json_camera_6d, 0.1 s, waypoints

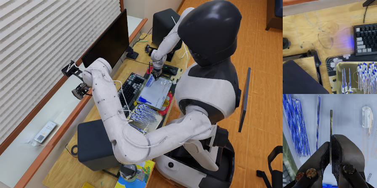R 123 -129 1384, 0 55 83, 91 35 -23, 1. L -291 -34 860, -48 20 85, 55 -70 47, 120. Camera 1132, -1 -56 -83
{"right": {"position": [0.123, -0.129, 1.384], "rotation": [0.420, -0.754, 0.505, 0.907, 0.352, -0.230], "gripper": 0.001}, "left": {"position": [-0.291, -0.034, 0.860], "rotation": [-0.686, -0.691, -0.229, 0.545, -0.695, 0.468], "gripper": 0.120}}

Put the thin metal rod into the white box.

{"right": {"position": [0.125, -0.106, 1.401], "rotation": [0.418, -0.756, 0.504, 0.908, 0.345, -0.237], "gripper": 0.000}, "left": {"position": [-0.291, -0.034, 0.860], "rotation": [-0.686, -0.691, -0.229, 0.545, -0.695, 0.468], "gripper": 0.120}}
